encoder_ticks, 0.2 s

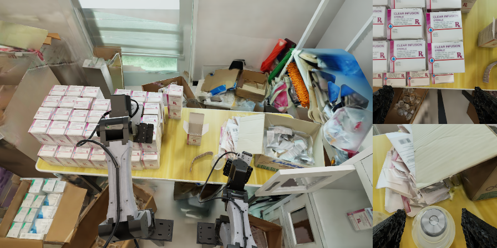R joints -6 52 15 3 11 7, 284 -221 90, 79 -29 -54, -34 -94 1, 64. L joints 12 77 98 -83 5 10, 277 203 301, 47 2 -88, 1 -100 -2, 92. Camera -107 10 970, 55 2 -84, 7 -100 2
1979,2635,2219,2086,2172,2128,64,2185,2919,3165,1102,2102,2163,92

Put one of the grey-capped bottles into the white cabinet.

1970,2642,2213,2100,2154,2115,64,2185,2919,3165,1102,2102,2163,92
